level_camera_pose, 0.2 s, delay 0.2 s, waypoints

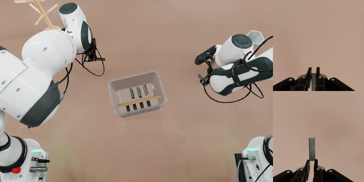R 326 986 420, -5 100 0, 82 4 58, 13. L -230 995 566, 8 100 -1, 15 0 99, 13. Camera 1037, -1 93 36, 100 1 0
R582747355495600500582504558013 L442749391508600499515500599013

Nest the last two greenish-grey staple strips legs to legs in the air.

R567733351487599502586510550000 L443736388533594494532495595000
